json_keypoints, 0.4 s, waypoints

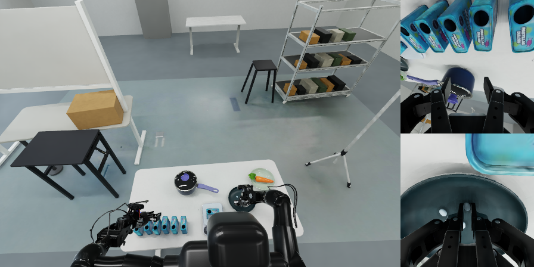R 406 -209 22, 17 0 -98, 1 100 0, 13. L 316 357 176, 48 -39 -79, 29 92 -27, 56. Camera -77 63 1296, 69 0 -73, -3 -100 -3
{"right": {"points": [385.6, -209.6, 139.9, 406.4, -226.1, 21.7, 406.6, -192.6, 21.8]}, "left": {"points": [259.2, 403.5, 270.8, 327.2, 391.8, 165.7, 305.3, 322.5, 186.3]}}

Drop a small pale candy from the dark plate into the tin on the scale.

{"right": {"points": [383.9, -208.9, 143.8, 404.0, -219.2, 25.5, 404.2, -199.2, 25.5]}, "left": {"points": [259.3, 403.6, 270.9, 327.4, 392.3, 165.6, 305.3, 322.4, 186.4]}}
